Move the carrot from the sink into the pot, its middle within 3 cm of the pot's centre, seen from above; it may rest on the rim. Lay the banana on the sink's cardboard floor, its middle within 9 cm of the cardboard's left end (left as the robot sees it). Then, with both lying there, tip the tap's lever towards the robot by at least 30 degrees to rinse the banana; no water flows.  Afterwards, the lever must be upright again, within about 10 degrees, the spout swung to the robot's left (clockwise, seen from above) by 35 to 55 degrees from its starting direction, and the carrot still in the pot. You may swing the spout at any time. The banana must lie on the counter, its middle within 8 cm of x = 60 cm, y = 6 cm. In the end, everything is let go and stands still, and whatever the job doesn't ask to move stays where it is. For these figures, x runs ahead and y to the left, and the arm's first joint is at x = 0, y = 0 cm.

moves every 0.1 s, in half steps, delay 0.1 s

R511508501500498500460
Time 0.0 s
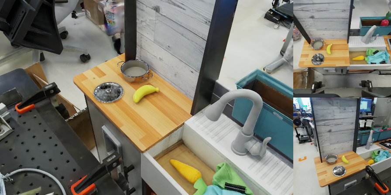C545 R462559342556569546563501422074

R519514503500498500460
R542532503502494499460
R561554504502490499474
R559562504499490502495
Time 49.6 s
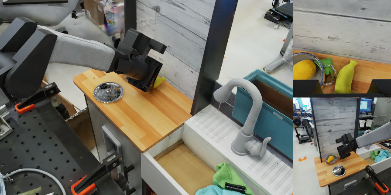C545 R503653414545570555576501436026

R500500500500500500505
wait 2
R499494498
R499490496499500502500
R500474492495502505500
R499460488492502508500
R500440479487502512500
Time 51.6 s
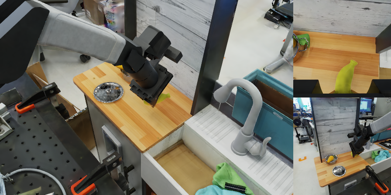C545 R504644386532585541573505431026

R560456446512498490500
R562458448510498491500
R551452467509498489500
R547458468510496491500
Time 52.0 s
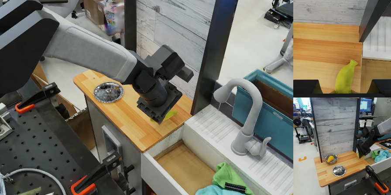C545 R509647373531586541571508430026

R542472464508496492500
R542484451507496494500
R539482460507498494500
R534498457505498496500
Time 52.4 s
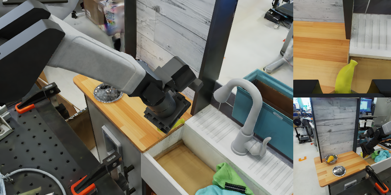C545 R513648365530585542571509431026

R525518456502498499500
R516538452
R507564450499498502500
R499586451497498505500
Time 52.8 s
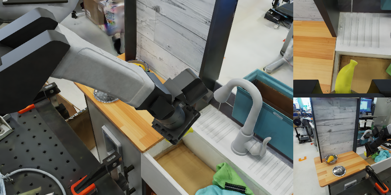C545 R518649358531585543571509430026

R493582460498498507500
R495578474
R503564489
R516544500
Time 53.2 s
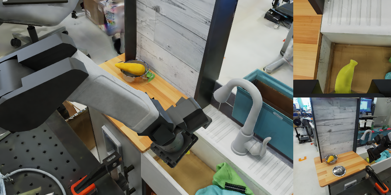C545 R515663351526587541570512430026

R528530511504500493500
R530522512502500493500
R528522511502500493500
R523518508503500495500
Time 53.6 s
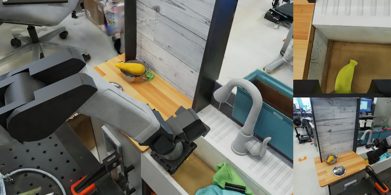C545 R516670351526587542571512431026

R519510507
R516514506
R514516505
R514520505
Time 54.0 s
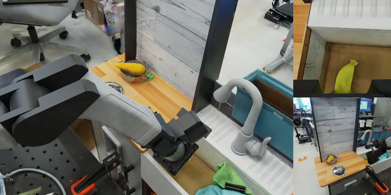C545 R518672352527586543571512431026

R512520505
R509516504
R504510501
R502506499
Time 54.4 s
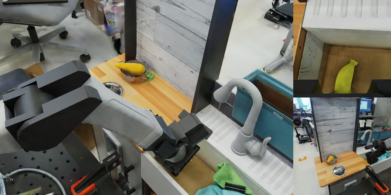C545 R519674353528586544571512431026

R502506499
R502506499
R502506499
R502506499
R500504500
R499504498
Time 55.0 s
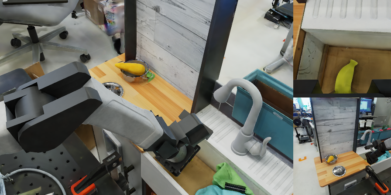C545 R520675353528585544571512431026

R497504497
R497504497
R495502495
R495502495
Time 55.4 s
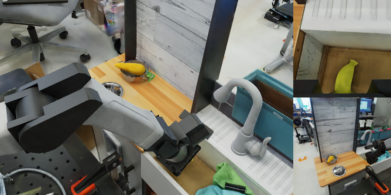C545 R520675353529585544571512431026

R495502495
R495502497
R495502497
R495502497
R495502497
R495502497
R495502497
R495502497
R495502497
R495502497
R495502497
R495502497
R496502499
R495502497498502501521
R495502497498502501521
R500500500500502500513
R508502492
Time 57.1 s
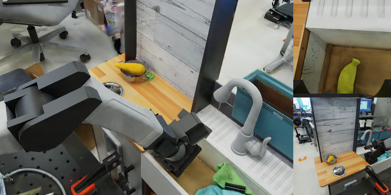C545 R518675354526586544572513432048

R508502492
R508502492
R522478498502504491500
R538452502503506487500
R557420505505512480500
R574388506507518473500
R599350506509528464500
R599356512511524464500
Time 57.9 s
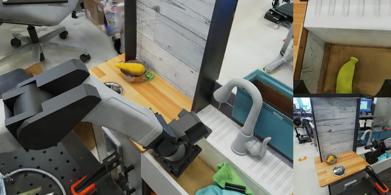C545 R518673353528587542570511430048

R597370519513520465500
R607356518515524458500
R591380514515522465495
R604356502519528455495
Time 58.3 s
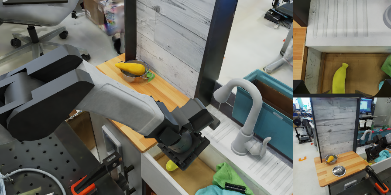C545 R524664352536585538565507424046

R602364507519522457500
R594376509520516459500
R590388519518512462500
R598366508521518455500
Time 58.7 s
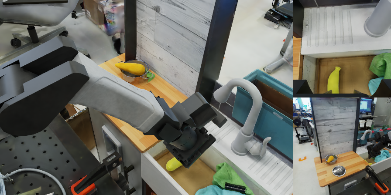C545 R528658350543583536559504420043

R588374509520516459500
R584376512520514461500
R586382518518510462500
R593366493524514452500
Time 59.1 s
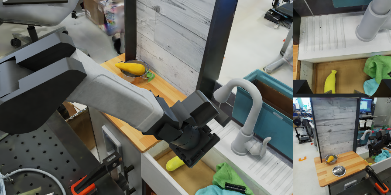C545 R531655349548580535556502417043

R585374493523512456500
R582378496522510459500
R586382510520508459500
R592360495525510449500
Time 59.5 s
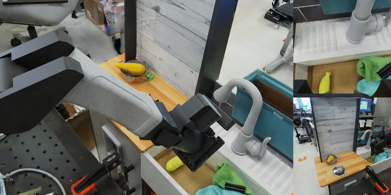C545 R533652345553577535553502415043

R581366500523510454500
R579370501521508457500
R580376511520506459500
R590364494525508449500
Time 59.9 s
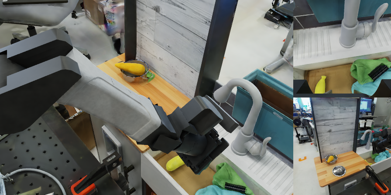C545 R536649342559573535550501414043

R580370497524508452500
R574376498523508456500
R591358485527510447500
R586360495525506449500
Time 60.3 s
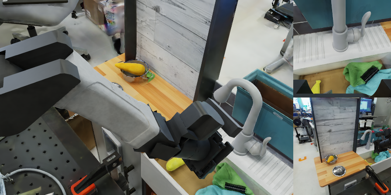C545 R539647339565568535548500412043

R577364502523504454500
R568372512520502459500
R584384518525504454500
R602396517528508444500
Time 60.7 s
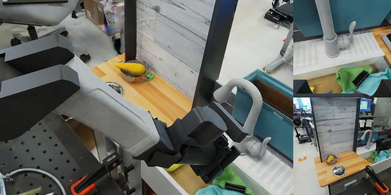C545 R543645336570562535545499411043

R621416525532510441500
R631442530532510441500
R612460531528508451500
R591464529522508461500
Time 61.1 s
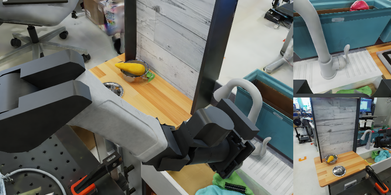C545 R554641339580547537542499409043

R580448528520506466500
R579428532517504464500
R574422534516502467500
R565434532515502473500
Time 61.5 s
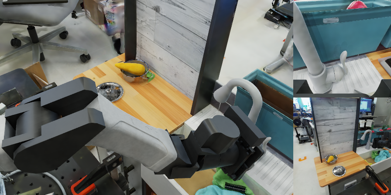C545 R564646341585538537540500408043

R551452525513502480500
R500500500500500500500
R500500500500500500500
R491470511502498493500
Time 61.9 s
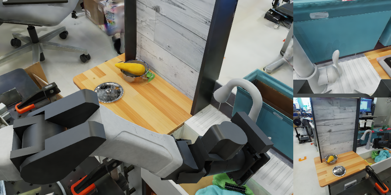C545 R567649340584539537539502408042

R507442519505498482500
R512436520505498482500
R518430522505498482500
R520430521505498482500
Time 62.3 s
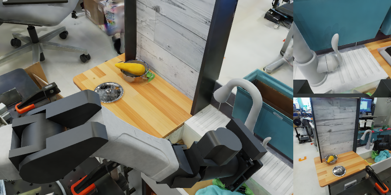C545 R563654338582544536539502408042

R520430521505498482500
R520430521506498484500
R520432521506498484500
R524432518506498484500
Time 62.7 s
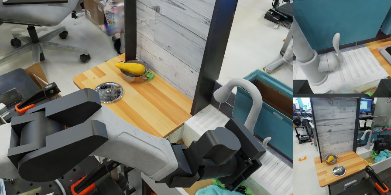C545 R562653339582544536539502408042

R525438514506498484500
R522450506505500486500
R515472500504500491500
R505494496
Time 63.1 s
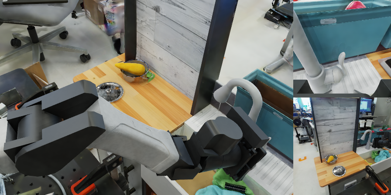C545 R565645341585537538540501408042

R499510496
R496514495
R496514495
R497510497501500502496
R498506501500500500500
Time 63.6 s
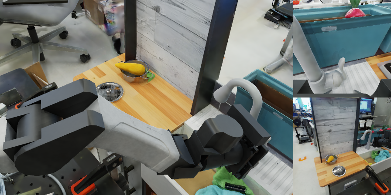C545 R566644341585535538540501408041

R501500502501498498500
R502494501503498495500
R504488501502498493500
R503488503504498493500
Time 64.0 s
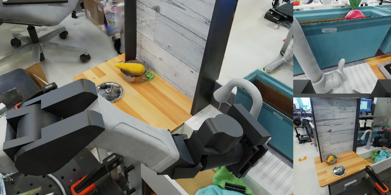C545 R566643342586535538540501408037

R503486503504498493500
R502486506504498493500
R502484506504498493500
R504480505504498493500
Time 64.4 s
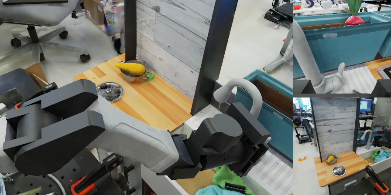C545 R567641342587530539540500408037

R505478505504498493500
R508476508506496492500
R511478511506496492500
R510480512507496494500
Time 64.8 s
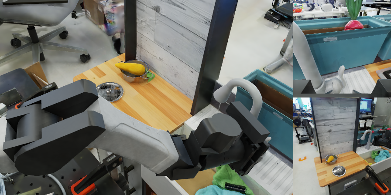C545 R568639342588527539540500409037

R514482515505496495500
R519486516505496496500
R519492517505496496500
R510518514
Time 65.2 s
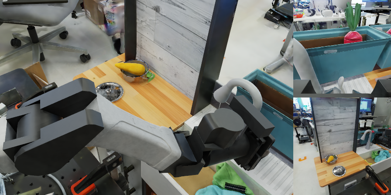C545 R572632343590521539540499409037

R497558511499496513500
R490588509498496521500
R483602505496498524500
R483602505497498526500
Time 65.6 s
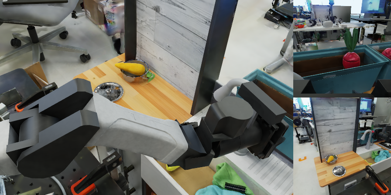C545 R577624345591514540540498408037

R485592506496498524500
R488576508497498519500
R485568506497498518500
R483564505498498517500
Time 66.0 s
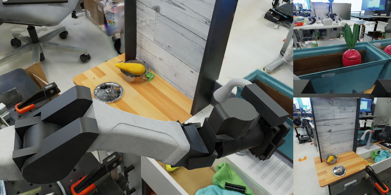C545 R578626345590516540540499408037

R481568505498498517500
R483566505498498517500
R483566505498498515500
R483564505498498515500
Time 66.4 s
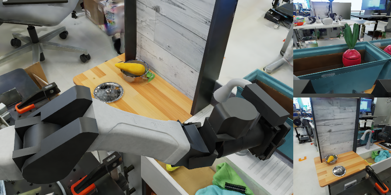C545 R578626345590516540540499408037

R483564505498498515500
R483564505498498515500
R483562505498498515500
R483554505497498513500
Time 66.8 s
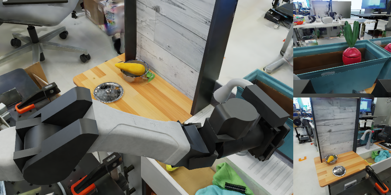C545 R577628345590518539540500408037

R487536506498498509500
R495510505
R502492506
R503486503
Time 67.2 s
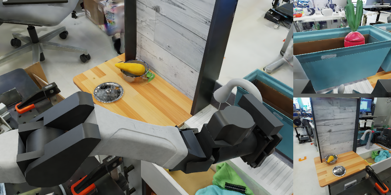C545 R575636345589524540541501409037

R504486501
R504488501
R504488501
R504488499
R504490499
R502492499
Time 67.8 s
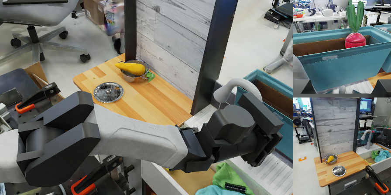C545 R575635346588524540541501409037

R502492499
R504492499
R504492499
R502492499
R502492499
R502492499
R502494499
R501496498
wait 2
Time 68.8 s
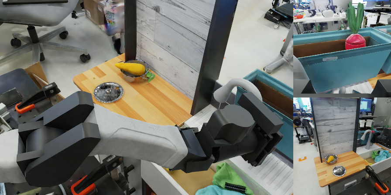C545 R575634346589523540541501409037

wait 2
R502492499500500500495
R504484501501500498495
R504482501501500498494
R504482499501500498494
R504484499501500498494
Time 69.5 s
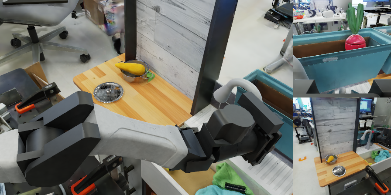C545 R575634346589523540541501409028

R504484501501500498494
R502484501500500500495
R502486501500500500494
R503486497500500500494
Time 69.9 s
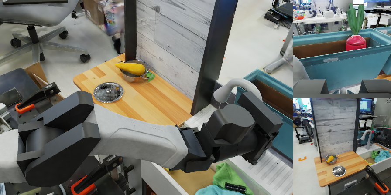C545 R575634346589522541542501409017

R503486497500500500494
R504486499500500500495
R502486501500500500495
R504486499499500498495
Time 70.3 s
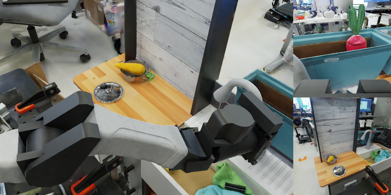C545 R575634346588522541542501409011

R501488498499502498507
R499490496
R493494491
R490498488499500498500
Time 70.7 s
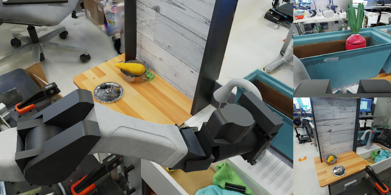C545 R574634346588523541541502409010

R493496489
R492498492
R490502492498498494500
R487504491498496494500
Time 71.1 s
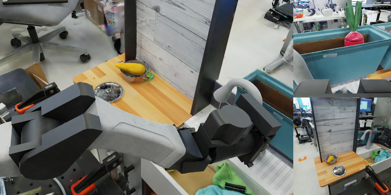C545 R573635345588525540540503409011

R487504489498496494500
R487506489498496494500
R489504491498496494500
R489504491498496494500
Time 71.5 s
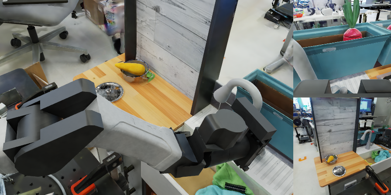C545 R570636343588525540540503408012

R489504489498496494500
R492502492498496494500
R493498491498496492500
R494496493498496492500
